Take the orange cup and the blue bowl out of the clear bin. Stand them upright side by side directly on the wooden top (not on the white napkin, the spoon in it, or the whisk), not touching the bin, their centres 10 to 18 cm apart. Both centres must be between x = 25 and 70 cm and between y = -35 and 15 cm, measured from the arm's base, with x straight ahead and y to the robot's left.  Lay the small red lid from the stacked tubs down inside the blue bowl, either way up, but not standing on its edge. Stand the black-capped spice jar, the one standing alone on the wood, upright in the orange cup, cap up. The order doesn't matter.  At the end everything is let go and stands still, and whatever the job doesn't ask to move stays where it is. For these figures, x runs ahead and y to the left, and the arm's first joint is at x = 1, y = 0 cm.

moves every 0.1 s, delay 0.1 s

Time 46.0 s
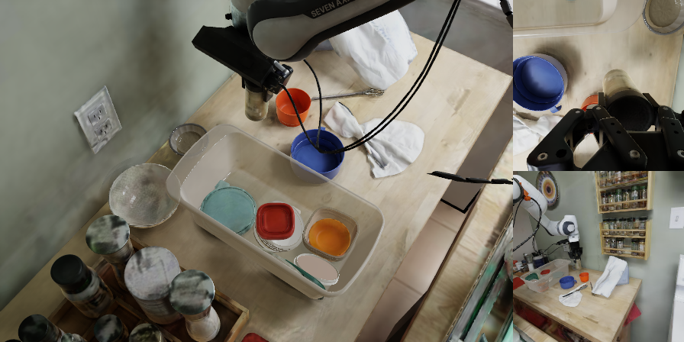C559 R500688404499600502422498563048e594570351

R508490494
R507490494
R505492495
R503495496
R502499498
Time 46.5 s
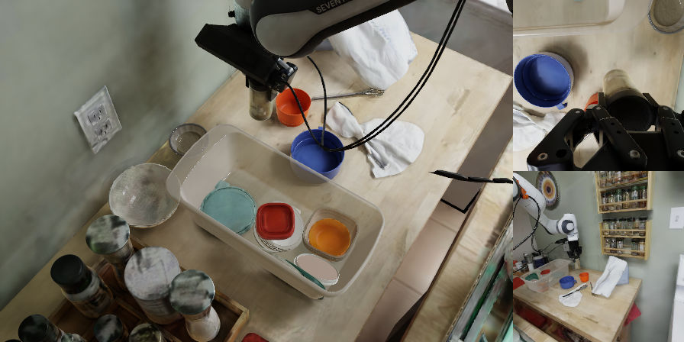C559 R502685403501600502422499563048e596568350

hold
R499503500
R497503501
R496502501
R496501501
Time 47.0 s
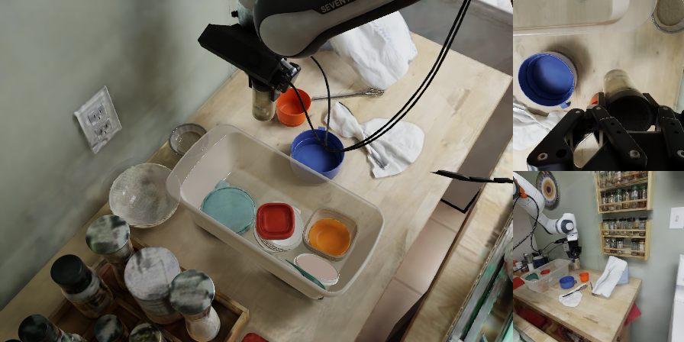C559 R503685402501600502422500563048e597568349

R496501501
R496501502
R496501502
R496501502
R497501502
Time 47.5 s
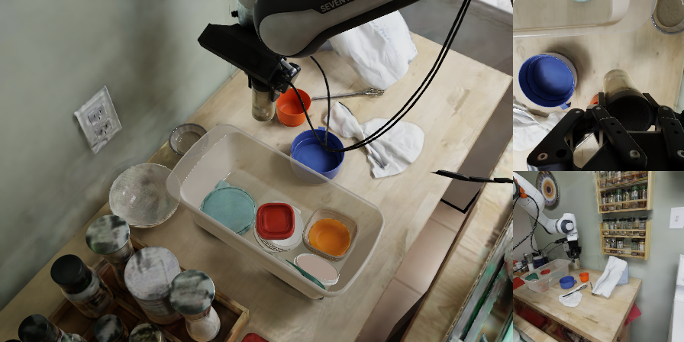C559 R503685402501600501422500563048e597568349

R497501502
R497501502
R497501502
R498501502
R498501501
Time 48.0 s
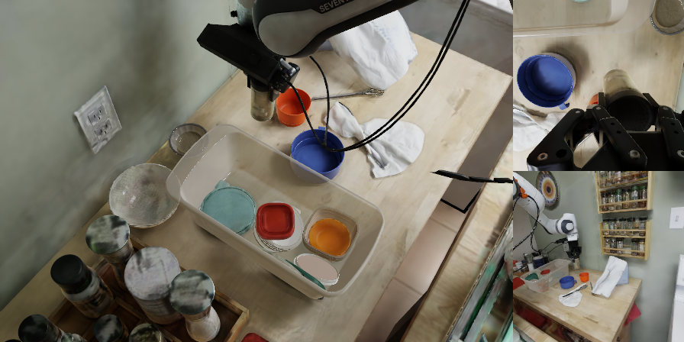C559 R502685402500600501422499562048e597568350

hold
hold
hold
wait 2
R513500509
R524501517
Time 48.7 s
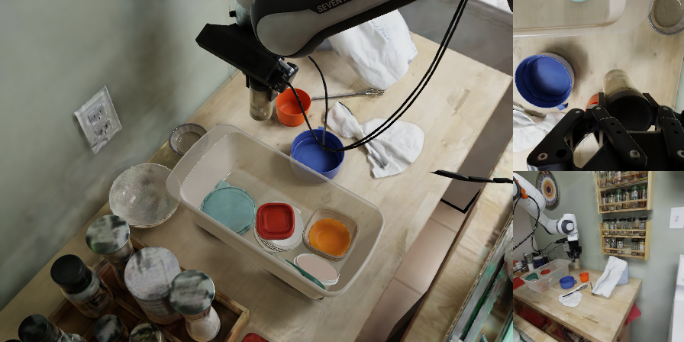C559 R502685403500600501422499562048e596568350

R533501523
R531501519
R530502514
R527501508
R525501505
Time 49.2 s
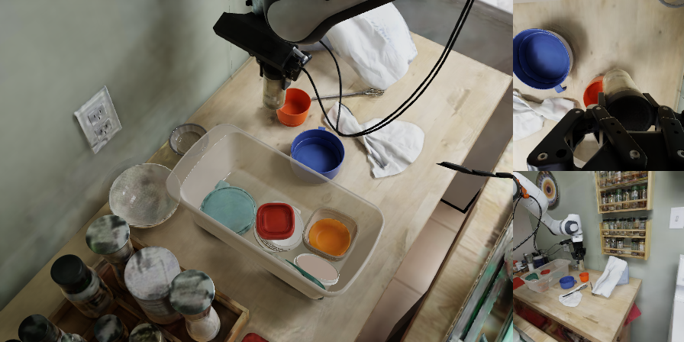C559 R509687411501600501422500563048e597568352

R524500504
R522500502
R520499501
R518499500
R517498500
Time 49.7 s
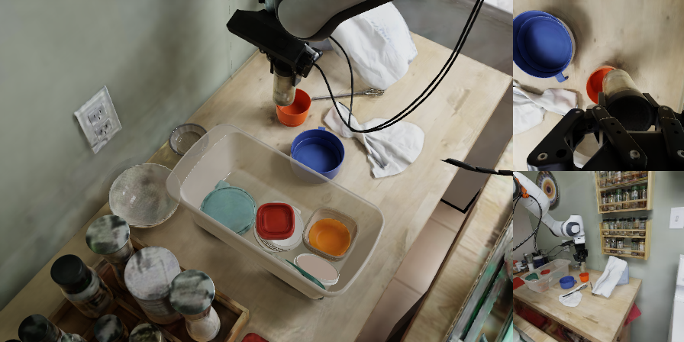C559 R514689415501600501422500563048e599568352

R517498500
R517498499
R515497498
R512497496
R510496495
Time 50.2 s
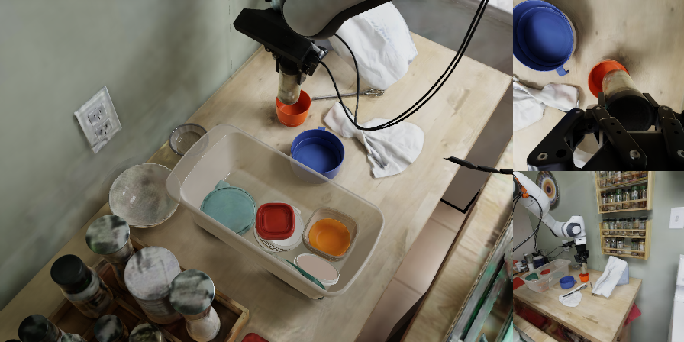C559 R517690417501600501422500563048e599568353

R510496494
R509496494
R509496494
R509496494
R507496496
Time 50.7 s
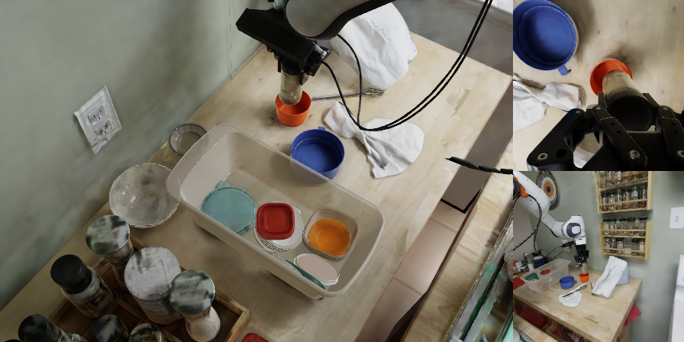C559 R518690416501600501422500563048e600567352

R504497497
hold
R498501499
R497502500
R497502501
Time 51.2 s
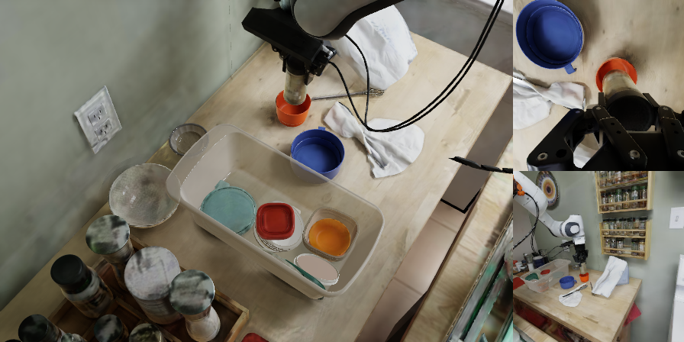C559 R520688415500600502422499562048e602566351

R498502502
R498502502
R498502502
R498502502
R498502502
R498502502
R498501502
R498501502
R498500502
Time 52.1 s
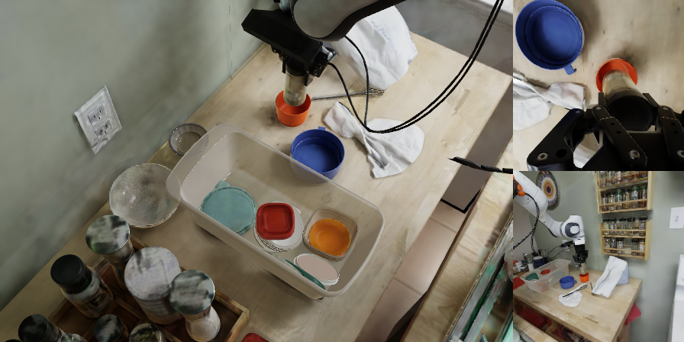C559 R520689415500600501422499562048e602566351

R498499502
R499499501
hold
hold
hold
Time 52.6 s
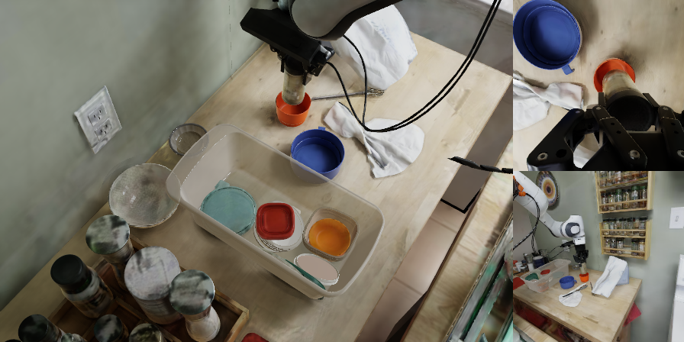C559 R519689416500600502422499562048e601566352

hold
R500511499
R500522500
R499532500
R499539500
R499535500
R500529499
R500519499
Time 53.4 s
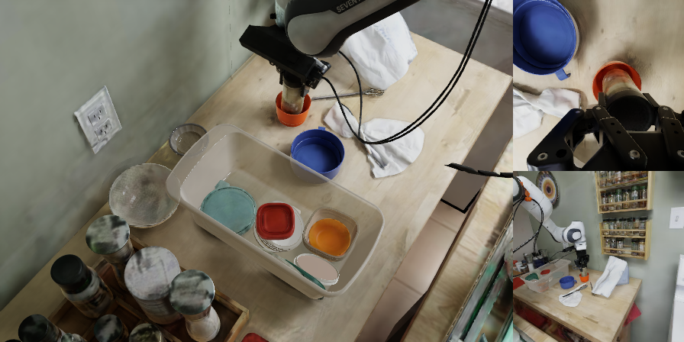C559 R519701416501600501422500562048e597570355

R500511498
R500504498
R500502498
R501502498
R501502498
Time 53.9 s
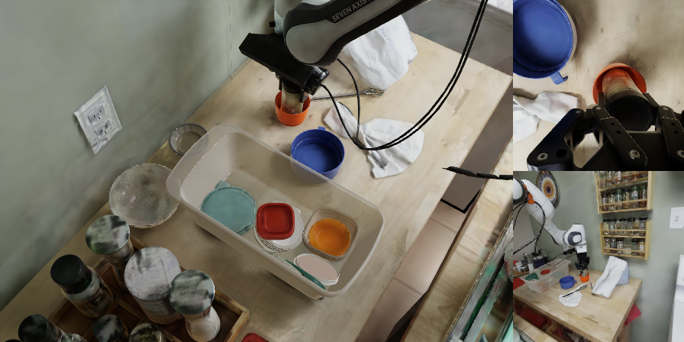C559 R519703416501600501422500563048e595571356

R501502498500500501524
R501502498500500501524
R501502498500500500524
R502502498500499500516
R502502497500499500508
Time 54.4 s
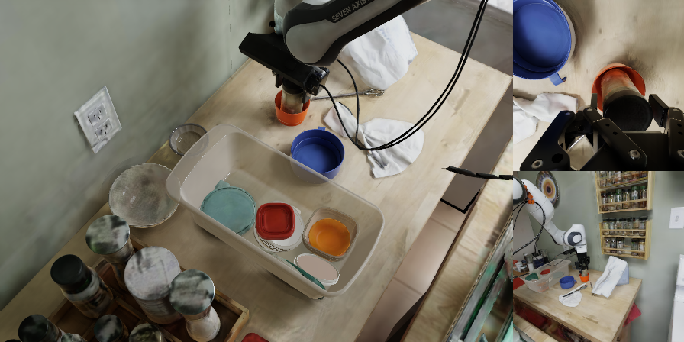C559 R518703416500600501422500563072e595571356

R502502498
R502501498
hold
hold
R500498499
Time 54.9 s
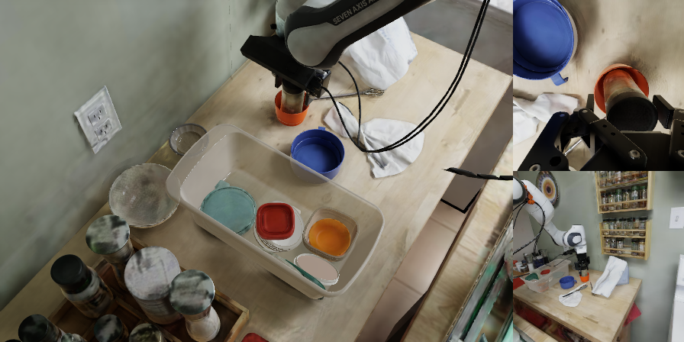C559 R519704416500600501422500562072e596571356

R500498499
R500498499
R500489500
R500480500
R500459500
R502440498
R501440484499497499500
R500448472499494498500
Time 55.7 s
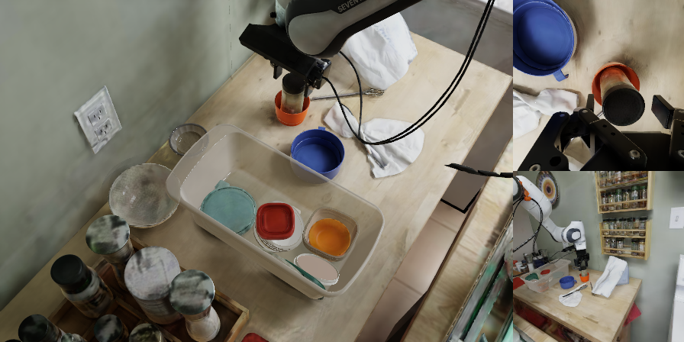C559 R518695416499600502421498562072e599568353

R500463466499492498500
R500481458499490498506
R502493454499489497506
R503499452500488497500
R503500451500488497500
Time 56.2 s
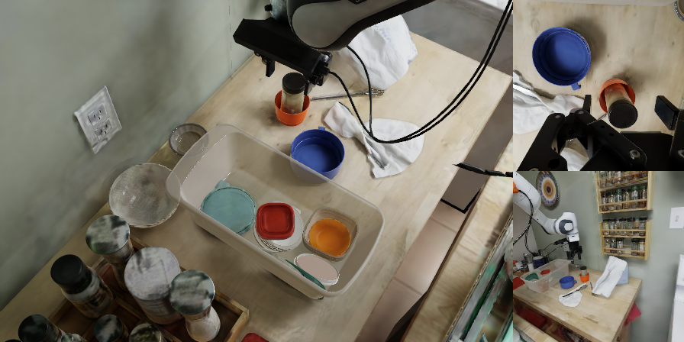C559 R514684402498600501415498553078e605563346

R503499452501487498500
R502498454501487499500
R501497455502487499507
R500497456502487499507
R499498456502487500505
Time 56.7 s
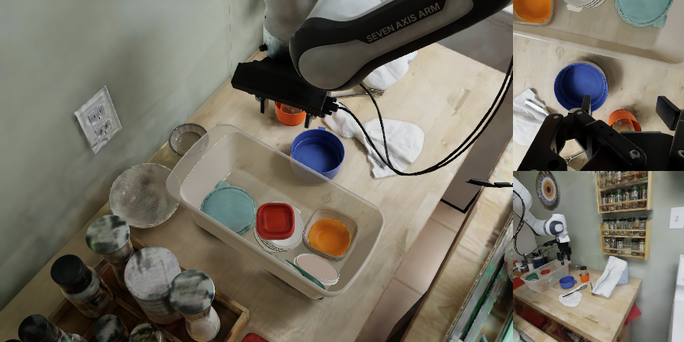C559 R513684383500600499408500538083e608561341

R499498457502487500500
R499499457503487500500
R499499457503487500500
R498499457503487500500
R497499458502487500500
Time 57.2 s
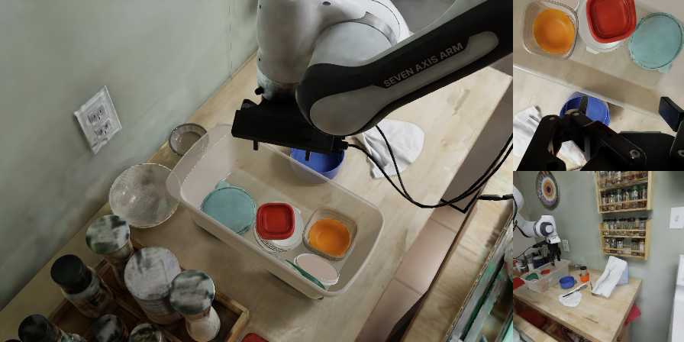C559 R511685364500600499403500523085e609560336

R497499462502488500500
R499498474502491500500
R499498479503492500500
R499498483503493500500
R499498485503493500500
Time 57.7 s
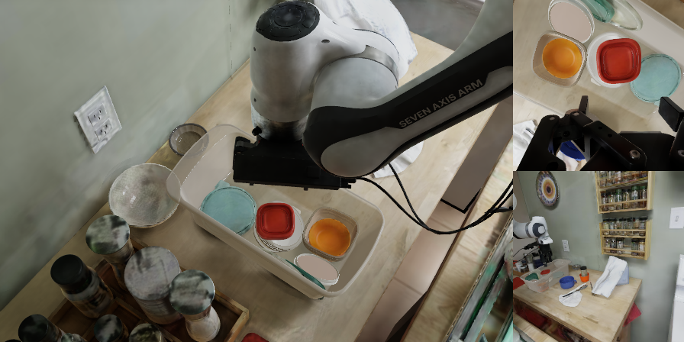C559 R509685349500600499401500510085e610560333

R499498487503494500500
R499498490503495500500
R500498493503496500500
R500498495503496501500
R500498496503496501500
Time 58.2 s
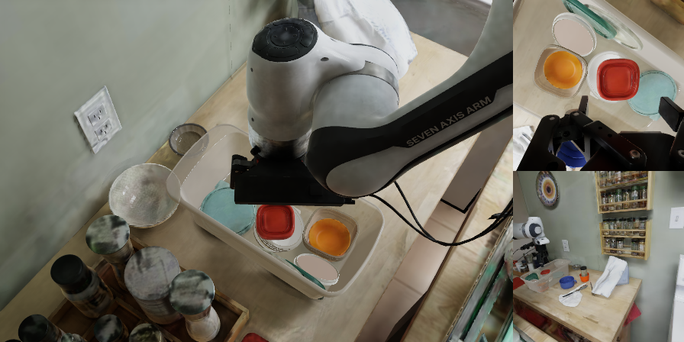C559 R508686343500600499400500504085e610560332

R500498497503497500500
R500498497503497500500
R500497499503498500500
R500498502503498500500
R500498504503499500500
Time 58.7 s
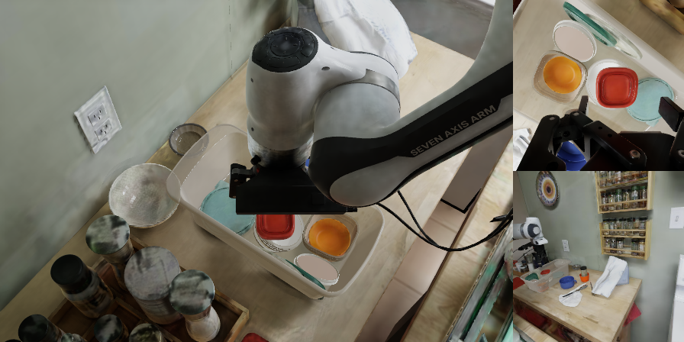C559 R508686339500600499400500501085e610560332

R501498505
R501498505
R501498505
R500497505
R500498503
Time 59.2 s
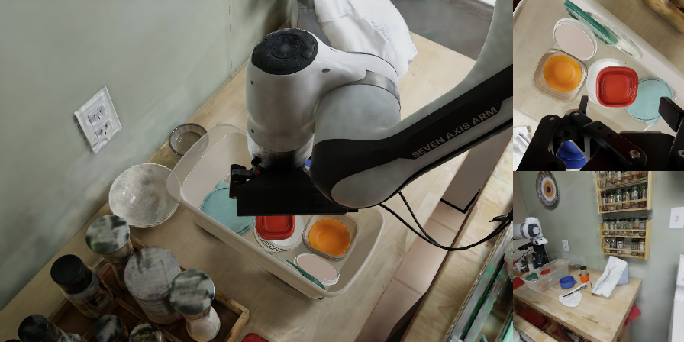C559 R508686340500600500400500500085e610560332

R500498502
hold
hold
hold
hold
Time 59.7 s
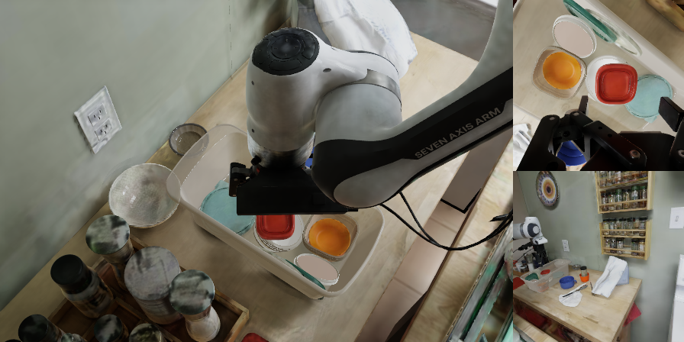C559 R508685341499600501400499500085e610560331

R501515501
R500530501
R499533501
R497537501
R495537501
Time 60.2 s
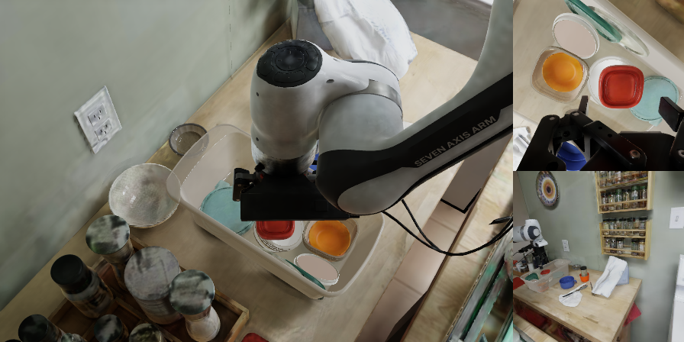C559 R509690341500600502400500501085e608560332

R494532501
R494529501
R494522502
R494517502
R494511502
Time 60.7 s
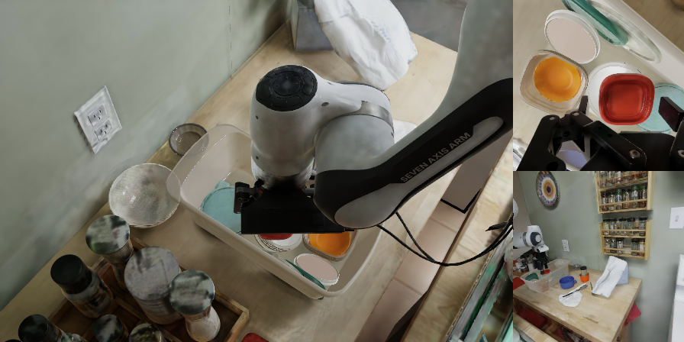C559 R509699340500600502400500500085e603562334

R495508502
R495506502
R495505502
R495505502499501500465
R495505502499501500465
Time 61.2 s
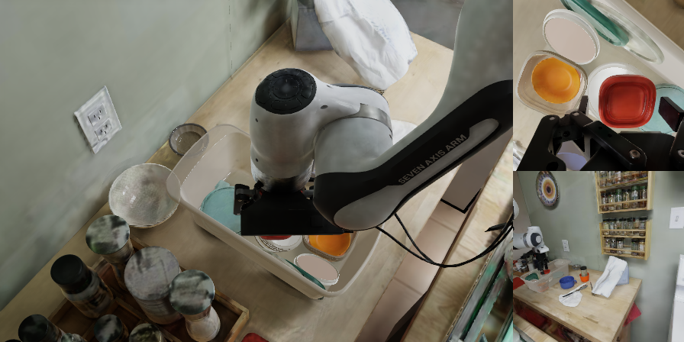C559 R509700340500600502400500501084e602563334

R495505502499501500468
R495505501499501500478
R496504500499500500482
R497504500499500500483
R497504500499500500483
R497504500
R497504500
R497504500
R497504500
R498500499
R499495499
R499484499
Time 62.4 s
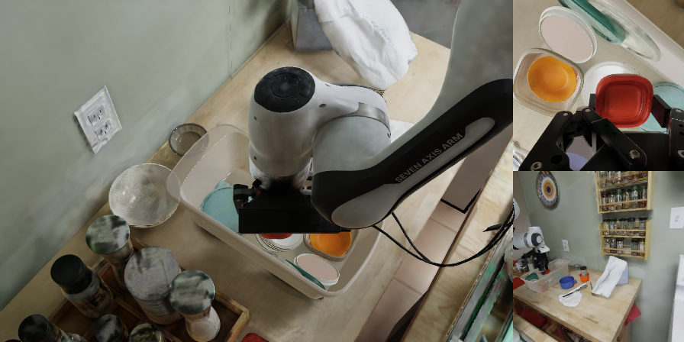C559 R508700341499600502400499501067e602563334

R500473499
R500457499
R504443498
R506449497
R508462496
R510478495
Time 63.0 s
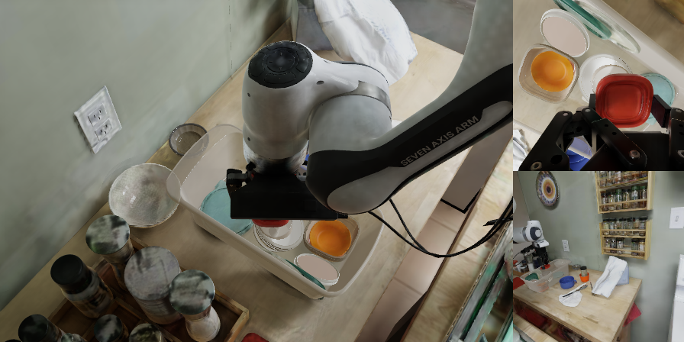C559 R506690342498600502400498503067e606561333

R510489494498498498490
R509493494498498498490
R508493495
R505493496
R504494497
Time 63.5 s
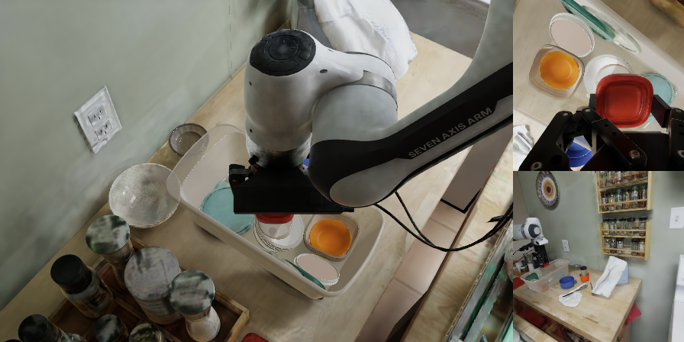C559 R507686341500600501400499502067e609560332

R503497499
R502500500
R501502501
R500502501
R499502501
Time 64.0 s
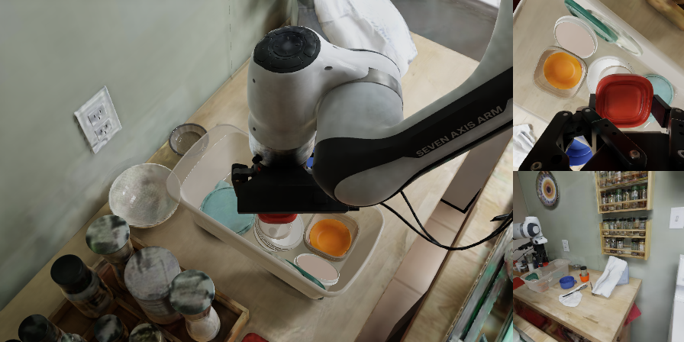C559 R509685341500600501400500501067e611560331

R498501501
R498501501
R498501501
R498501501
R498501501
R498501501
R498501501
R498501500
R498501500
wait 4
R506501513500498500490
R513501526500495500490
R519501537500494500490
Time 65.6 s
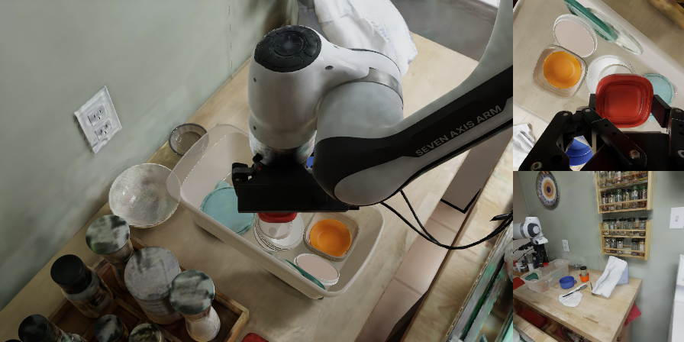C559 R509685342499600501400499500067e611560332

R523499544500493500490
R526496545500492500490
R526494541500492500490
R527493540500492501490
R527493539500492501490
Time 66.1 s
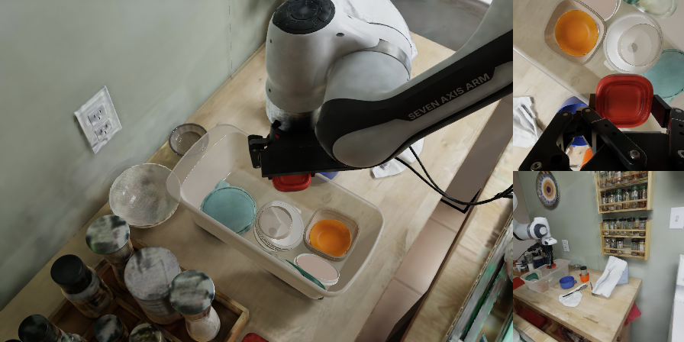C559 R515687358500600501400501492067e613559334

R526494538500492501490
R527495539500492501490
R526497540500491501490
R526498538500491501490
R523508535500492501490
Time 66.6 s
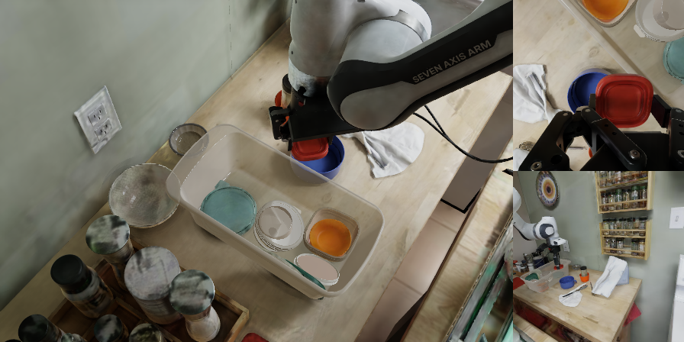C559 R524687374500600501402500482067e616559335

R521518531500493501490
R515517520500495501490
R509525512500497500490
R504527505
R501528503
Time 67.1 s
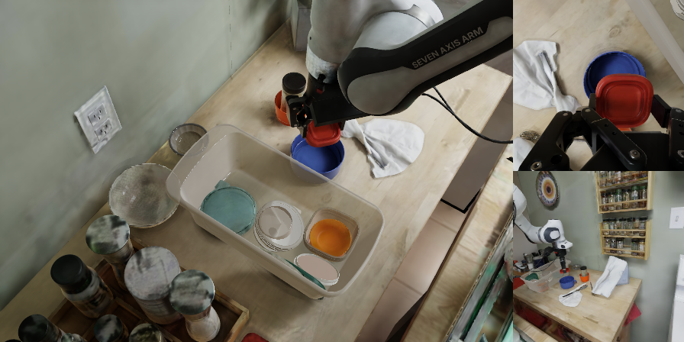C559 R530693383499600501403499477067e615559338

R501521502
R501518503
R500515503
R501513503
R501512503
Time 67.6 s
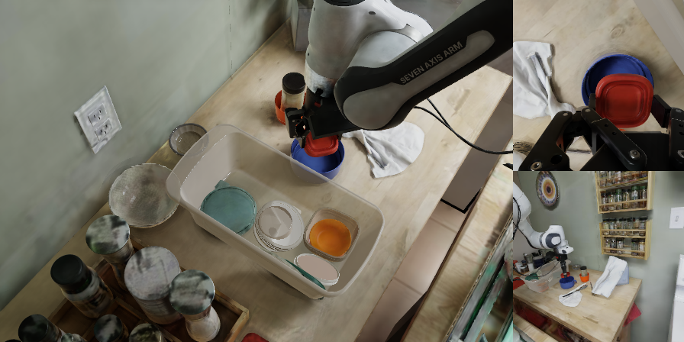C559 R530701383499600501403499476067e610561341

R501511503
R501511503
R501510503
R502510503
R502507503
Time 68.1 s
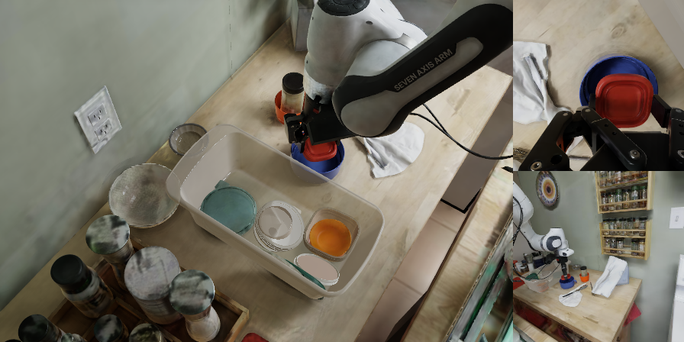C559 R530705383499600501403499476067e607562342

R502504503
R502501503
R501500503
R501500503
hold
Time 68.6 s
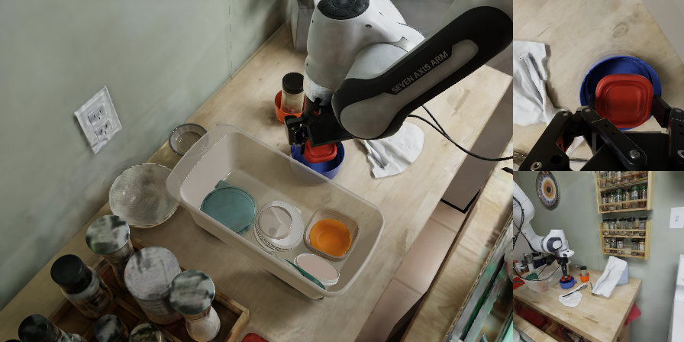C559 R530706384499600501403499476067e606562343

hold
hold
hold
hold
hold
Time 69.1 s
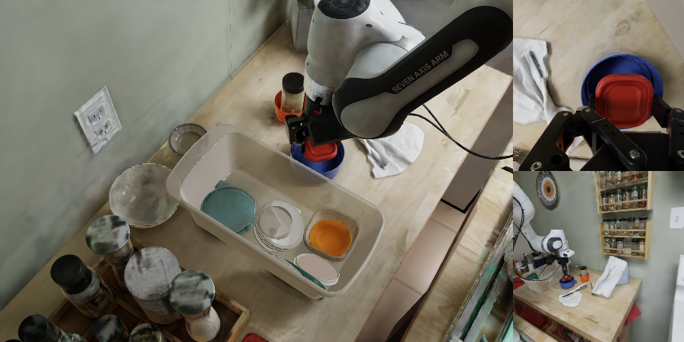C559 R530706384499600501403500475067e606562343

hold
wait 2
R500510500
R499520499
R500524499
R500526499
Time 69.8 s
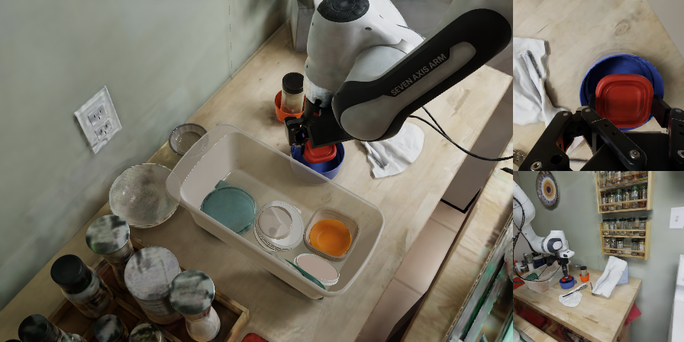C559 R530709384499600501403499475067e604563344

R500520500
R500514500
R499507500
R498502500
R498500500
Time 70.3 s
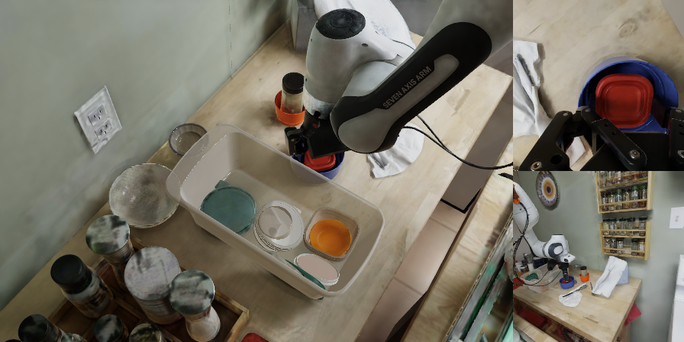C559 R531715384499600501403500475067e600565346

R498499500
R498499501500501500514
hold
hold
R498499501500501500494
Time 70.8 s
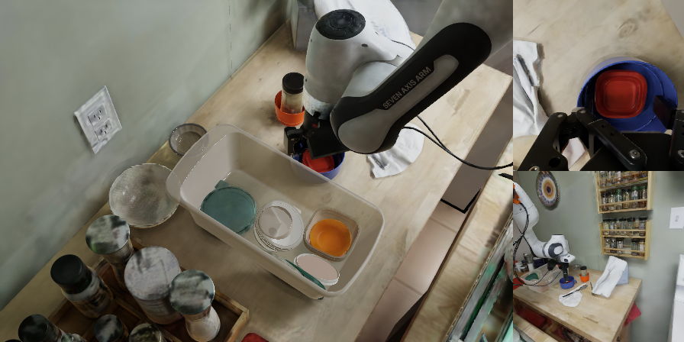C559 R531715384499600501403500475076e600565346

R498499500500501500493
R499500500500500500493
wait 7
R500490500
R500479500
R500459500
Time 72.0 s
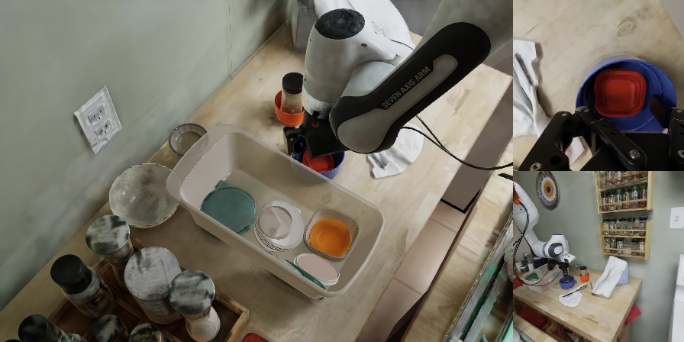C559 R530714384499600501403499475069e601565346

R502441499
R502426500
R503419502
R501421512
R498427522
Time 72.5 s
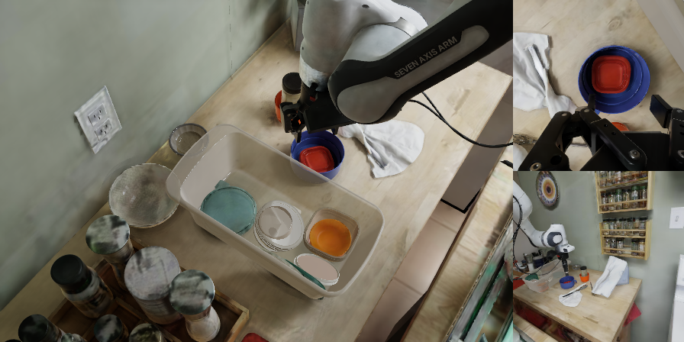C559 R528696386499600502403500476069e610561341

R494439537
R490450548
R492469538498499499518
R495485523498498499518
R497497509498498499515
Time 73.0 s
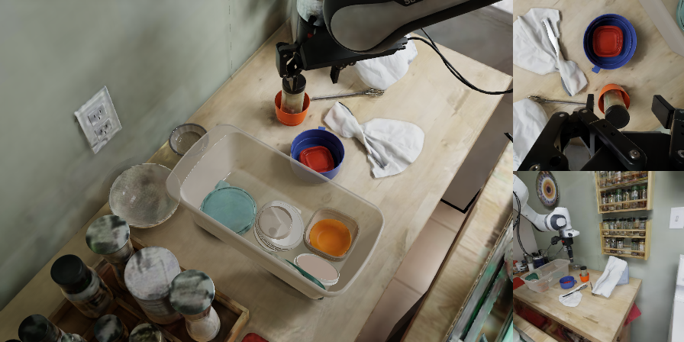C559 R525675399498600503403499477077e617559339

R498502501498498499506
R500502499498498499500
R500500499498498499500
hold
hold
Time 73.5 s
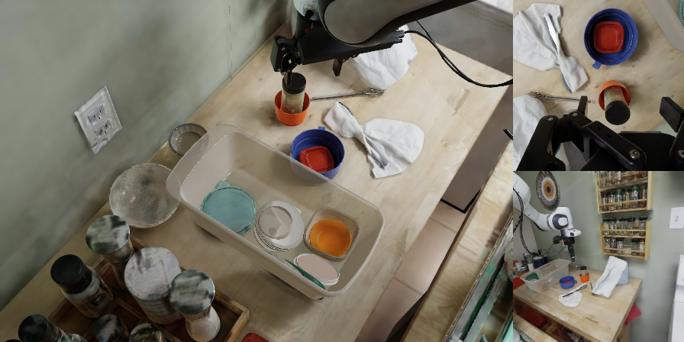C559 R525675400500600502403500476087e615559340

hold
hold
hold
hold
hold
